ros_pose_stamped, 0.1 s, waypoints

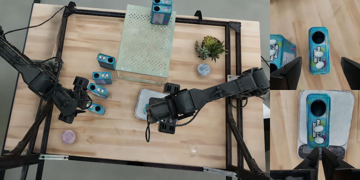R -129 -98 162, 4 13 -99, 100 -8 3, 3. L -132 231 132, -11 -48 -87, -97 26 -2, 53. Camera -238 21 1010, 21 1 -98, 8 -100 1
right_pose: {position: {x: -0.1291, y: -0.0982, z: 0.1622}, orientation: {x: -0.733, y: -0.677, z: -0.059, w: 0.035}}
right_gripper: {position: 0.0035}
left_pose: {position: {x: -0.1322, y: 0.2312, z: 0.1320}, orientation: {x: 0.588, y: -0.768, z: 0.161, w: 0.197}}
left_gripper: {position: 0.0533}

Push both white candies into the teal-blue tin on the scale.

right_pose: {position: {x: -0.1294, y: -0.1015, z: 0.1570}, orientation: {x: -0.733, y: -0.676, z: -0.064, w: 0.042}}
right_gripper: {position: 0.0026}
left_pose: {position: {x: -0.1326, y: 0.2319, z: 0.1315}, orientation: {x: 0.589, y: -0.768, z: 0.161, w: 0.195}}
left_gripper: {position: 0.0536}
